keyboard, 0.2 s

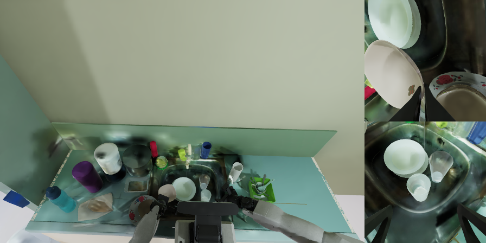R 255 1148 475, -53 65 55, 72 0 69, 89. L -109 1185 442, 6 88 47, -34 46 -82, 5. Camera 1305, 1 71 70, 100 -1 0

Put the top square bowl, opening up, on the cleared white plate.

L> d22 f12 w16 k1 x5
